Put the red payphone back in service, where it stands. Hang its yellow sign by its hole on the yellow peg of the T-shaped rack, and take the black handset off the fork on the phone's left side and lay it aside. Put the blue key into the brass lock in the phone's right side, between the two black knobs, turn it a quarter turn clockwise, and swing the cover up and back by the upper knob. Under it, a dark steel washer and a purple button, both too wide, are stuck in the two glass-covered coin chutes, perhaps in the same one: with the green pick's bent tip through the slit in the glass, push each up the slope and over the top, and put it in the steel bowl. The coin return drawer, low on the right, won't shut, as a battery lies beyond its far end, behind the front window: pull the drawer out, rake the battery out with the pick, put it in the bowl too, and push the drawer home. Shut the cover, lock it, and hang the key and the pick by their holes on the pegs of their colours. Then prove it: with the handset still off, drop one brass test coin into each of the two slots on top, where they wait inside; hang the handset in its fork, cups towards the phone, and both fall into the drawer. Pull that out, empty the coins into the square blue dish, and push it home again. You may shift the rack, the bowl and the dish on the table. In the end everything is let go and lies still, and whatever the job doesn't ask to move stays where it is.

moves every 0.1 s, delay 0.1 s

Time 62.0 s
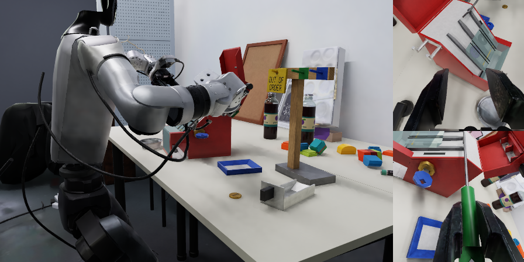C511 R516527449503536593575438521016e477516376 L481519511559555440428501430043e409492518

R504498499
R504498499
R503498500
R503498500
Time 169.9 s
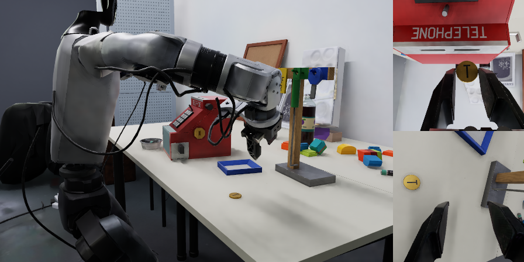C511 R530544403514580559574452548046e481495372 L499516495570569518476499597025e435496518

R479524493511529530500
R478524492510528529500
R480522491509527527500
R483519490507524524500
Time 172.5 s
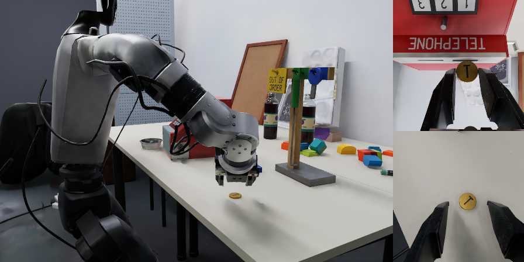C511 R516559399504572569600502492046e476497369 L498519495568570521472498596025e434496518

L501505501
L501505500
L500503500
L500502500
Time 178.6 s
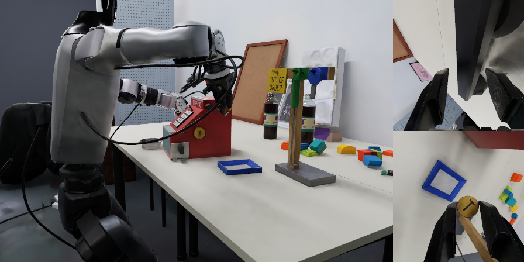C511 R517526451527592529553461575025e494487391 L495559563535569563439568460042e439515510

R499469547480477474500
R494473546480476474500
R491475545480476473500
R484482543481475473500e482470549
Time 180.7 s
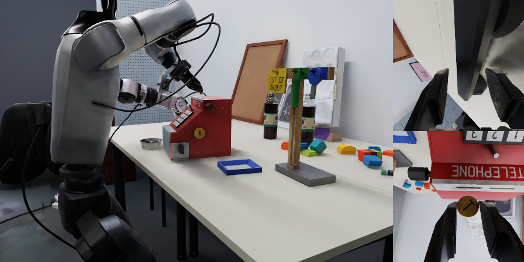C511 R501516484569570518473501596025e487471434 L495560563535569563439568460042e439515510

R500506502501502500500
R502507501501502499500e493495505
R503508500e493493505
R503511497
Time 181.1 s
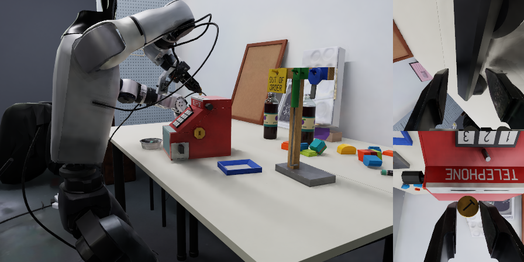C511 R500517486569569520473499596025e486471435 L495560563535569563439568460042e439515510

R504511497
R504508498
R504507498
R504506498e496495502
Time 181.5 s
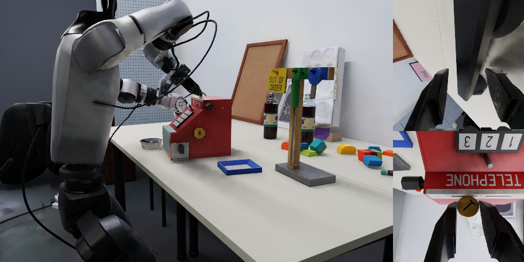C511 R500519486570569519474499597025e484470436 L495560563535569563439568460042e439515510

R503506498e496495501
R503506496
R502505496
R502505496
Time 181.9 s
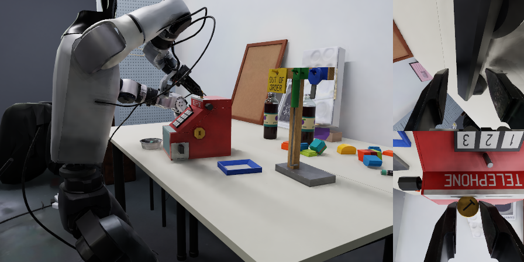C511 R501520486570569520474499597025e483468436 L495560563535569563439568460042e439515510

R501504497
R501503498
R501502499
hold
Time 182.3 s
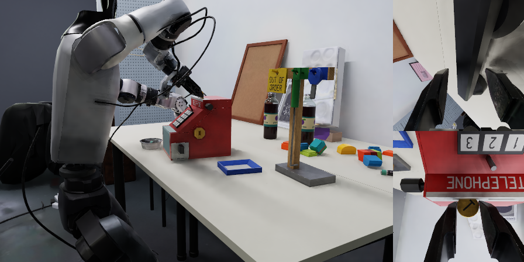C511 R501521485570569518475500597025e484469437 L495560563535569563439568460042e439515510

hold
hold
hold
R500500500501500500514 L500500500501500500460
R500500500501500500511 L500500500501500500460
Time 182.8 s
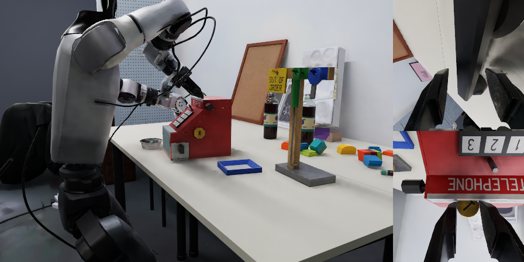C511 R501521485570569518475500597027e484469437 L495560563535569563439568460035e439515510

R500500500500500500506 L500499500501500500472
L500500500500500500477
L500500500500500500477
L500500500500500500477
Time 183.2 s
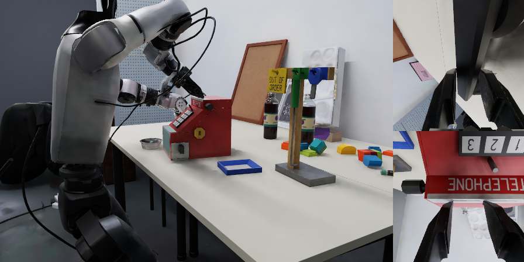C511 R501521485570569518475500597036e484469437 L495560563535569564439568460024e439516510

hold
hold
R492490495501500507500
R484480490501501514500
R476484485503501526500 L501483498497500499490
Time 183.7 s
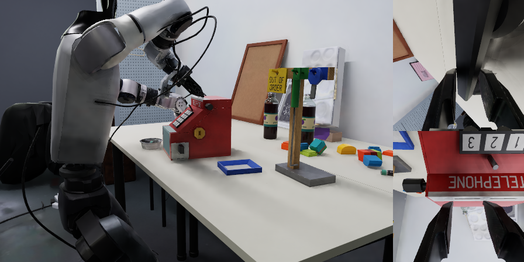C511 R501520485569570518475499597036e484468436 L495560563535569564439568460024e439516510

R472493484503501534500 L501466495494501497490
R472501482505502538500 L505463484483503491490
R471502483506502539500e516507467 L509470473473505485490
R475505486508504538500e515513467 L511477465466506483490
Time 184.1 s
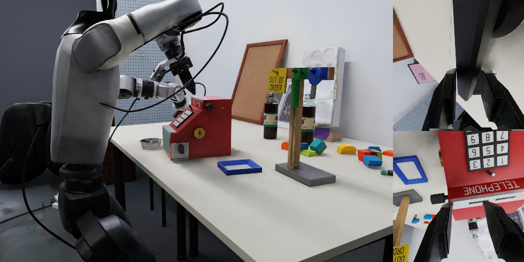C511 R494518477535592518485486598036e491468423 L495551561538575554441565452024e434512514

R479510488509506538500 L512475464465506481490
R483513490510508537500 L512474465465506481490
R486511491512510535500 L510473466465506481490
R487510492513513534500 L510473466465506480490
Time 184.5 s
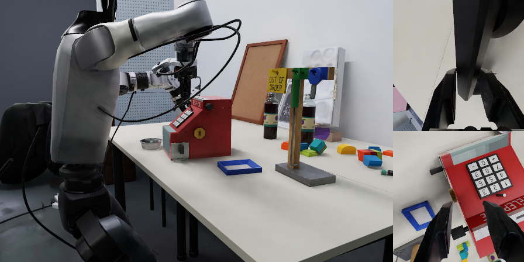C511 R489524471493596526507474596036e496476410 L497545549555582518448550431024e430510516

R487510492513514533500 L509474468465506480490
R486510491513516532500 L508476469464506481490
R487509491513518530500 L509476468464506480490
R488509491513521528500 L508482469466505481490
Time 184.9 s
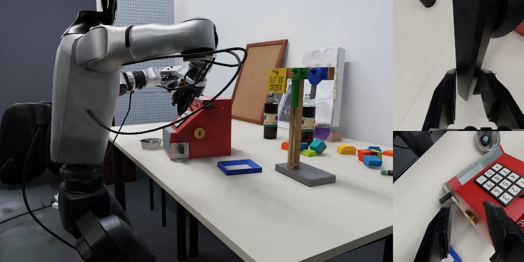C511 R487531465464583544540471587036e497486398 L499539537570569482451527417024e428511516

R488509492512523527500 L507485472469505482490
R490511491511525526500 L507490476474504485490
R492513492510527524500 L506495480477503486490
R499522494508529521500 L503496489486502491490
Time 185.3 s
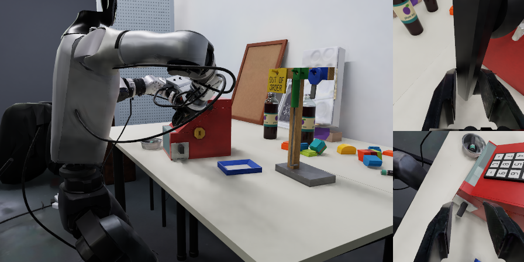C511 R485537461458565563570479569036e493492387 L501537529577548459451506413024e429515514

R505530496506530520500e487526484 L502493496494501494490
R510532497504527516500e489526490 L501491500498500496490
R514527499503525512500 L502491499499500496490
R510511503503514505500 L502492499499500496490
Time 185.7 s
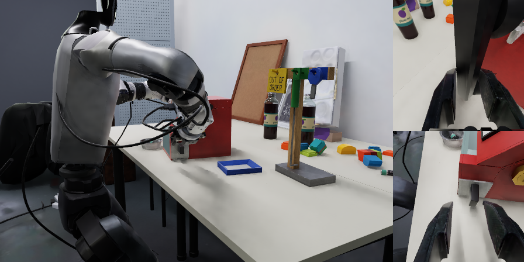C511 R486551457472552581594498533036e487501380 L501538526580539454450499413024e429517513

R503502503503506503500 L502492499499501497490
R498496503 L501494500
R496497503 L501496501
R496497503
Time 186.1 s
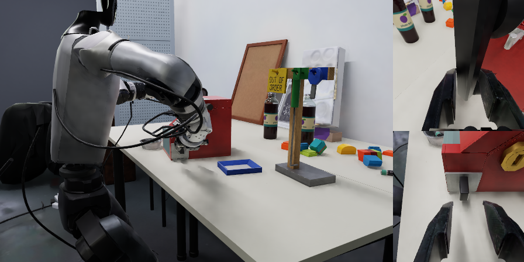C511 R489554457479550584597499525036e487504380 L502536526580537453450499413024e429517513

R496497502
R496497502
R497497501
R499499501
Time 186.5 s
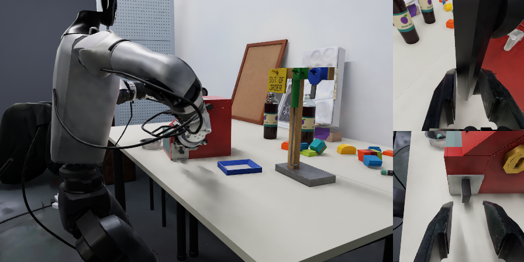C511 R488553457478549584597501525036e487504380 L502536526580537453450499413024e430517513

hold
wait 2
R498506509499499501494 L503501489
R496513518498498501494 L505501479
R496516519497498501500 L507502471
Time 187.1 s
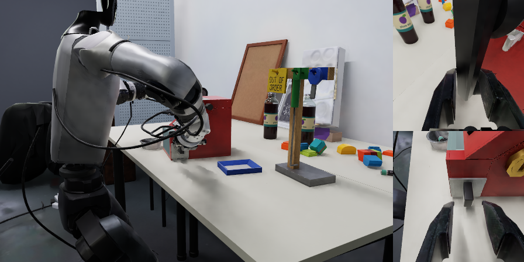C511 R486554460476548584597502526032e487505381 L502536524580537453450499414024e429517513

R498515513497500500500 L508501471498500499490
R500511506 L506500480
R500506502 L504506489
R501503500 L502510495
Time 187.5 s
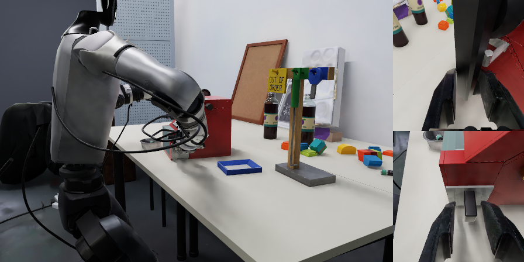C511 R485557465476549584597504526030e489509386 L504537517580537453450498414024e426521511

L501514497
L500514499
L500510499
L500509499
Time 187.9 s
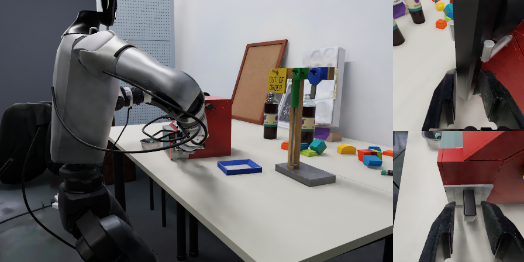C511 R486558465476549584597504526030e489509386 L504540515580536452449498414024e426522510

L500510499
L500512499
L499512499
L499510499
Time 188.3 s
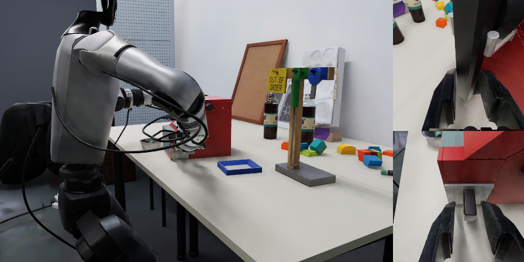C511 R485558465476550583596503526030e489509386 L504542516580536452449499414024e427523510

L499507498
L499506498
L499505498
L499504498
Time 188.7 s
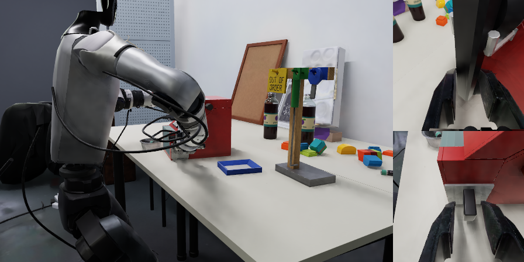C511 R485558465476550583596503526030e489509386 L504543516580536453450499414024e427523510

L499504498
L500503498
L500502499
L500502499
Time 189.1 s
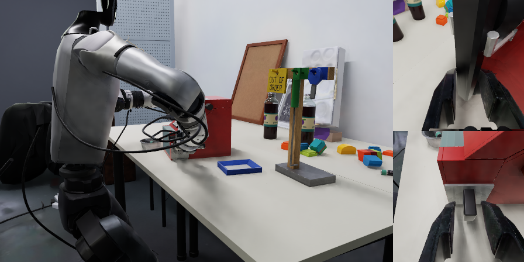C511 R485558465476550583596503526030e489509386 L504544516581536453450499413024e427523509

hold
hold
hold
L499501500500500501519
L499501500500500501519
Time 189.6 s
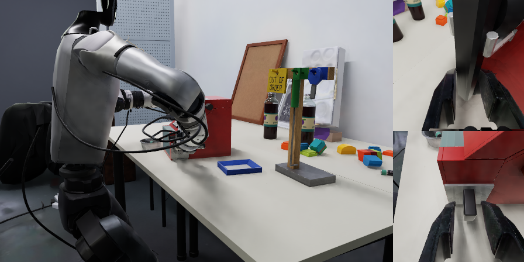C511 R486558465476550583596503526030e489509386 L504544515581536453450499413025e427523509

L500501500500500500514
hold
L501498500
hold
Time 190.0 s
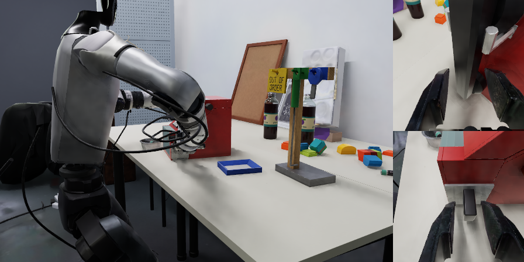C511 R485558465476550583596503526030e489509386 L504544515580536453450498414041e427524509

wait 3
L492495505
L485493509
L483491510
L489493507
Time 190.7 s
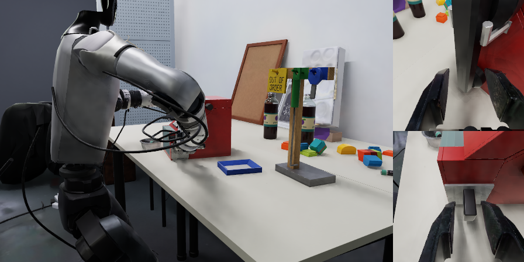C511 R486558465476550583596503526030e489509386 L501543517580537453450499413041e425523510

L491493506
L491495506
L490495506
L492495505
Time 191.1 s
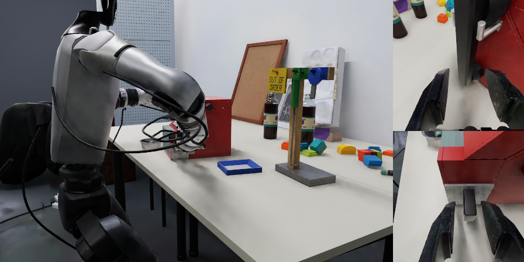C511 R485558465476550583596503526030e489509386 L498542519580536453450499413041e422522511

L492495505
L492496505
L491496506
L494497505
